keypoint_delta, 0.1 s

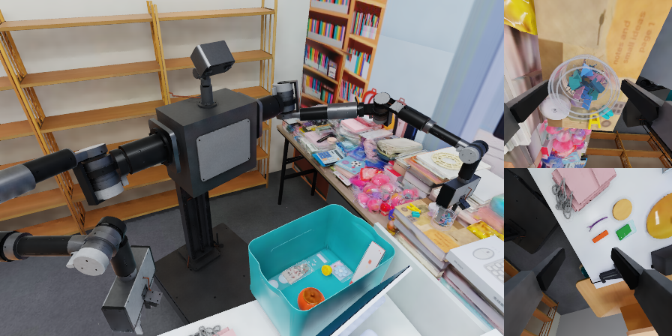R -257 696 393, 0 100 0, -4 0 -100, 54. L 735 794 849, 0 100 0, -88 0 -48, 81. Base. Camera 997, 0 56 83, 100 0 0

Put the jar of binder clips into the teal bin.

R500500500500500496500500505 L499509501496499498504500502
